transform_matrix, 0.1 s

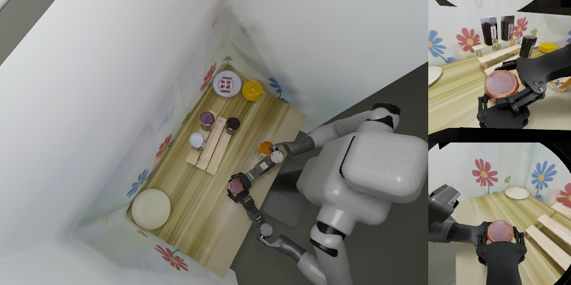R 295 207 140, 37 85 -38, 92 -40 0, 71. L 293 206 94, 84 -42 -35, -45 -89 0, 70. Camera 386 260 1259, 10 -17 -98, -87 -50 0
right matrix: 0.149 0.916 0.373 0.295 0.344 -0.402 0.849 0.207 0.927 0.002 -0.375 0.140; gripper: 0.071
left matrix: 0.307 -0.452 0.837 0.293 -0.160 -0.892 -0.423 0.206 0.938 -0.005 -0.346 0.094; gripper: 0.070

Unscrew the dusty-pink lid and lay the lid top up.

right matrix: 0.111 0.955 0.276 0.296 0.359 -0.298 0.885 0.207 0.927 0.001 -0.375 0.140; gripper: 0.030
left matrix: 0.287 -0.554 0.781 0.294 -0.195 -0.832 -0.519 0.206 0.938 -0.004 -0.347 0.093; gripper: 0.030
